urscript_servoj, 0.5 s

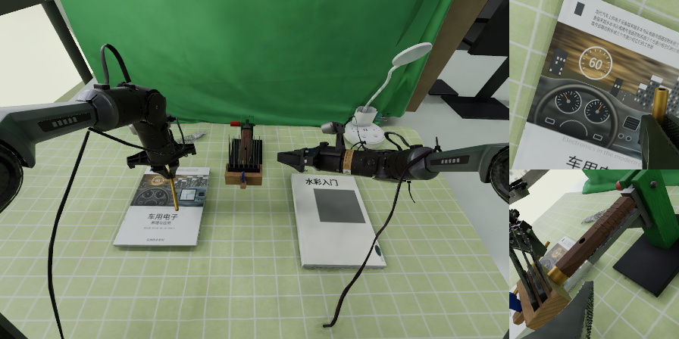R joints 8 117 -63 -74 -55 73, 438 -66 109, 43 85 -31, 67 -52 -52, 99. L joints -12 107 -80 8 60 -37, 389 241 81, 13 5 -99, 37 -93 0, 8. Camera 13 38 515, 67 -2 -74, 1 -100 4
servoj([0.1342, 2.0494, -1.1014, -1.3001, -0.9567, 1.2773]) # right
rq_move(1) # right
servoj([-0.2121, 1.8630, -1.3977, 0.1321, 1.0423, -0.6377]) # left
rq_move(235) # left

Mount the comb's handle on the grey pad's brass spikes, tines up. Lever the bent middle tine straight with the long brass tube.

rq_move(0) # right
servoj([-0.1974, 1.9125, -1.3404, 0.0873, 0.9873, -0.6110]) # left
rq_move(255) # left
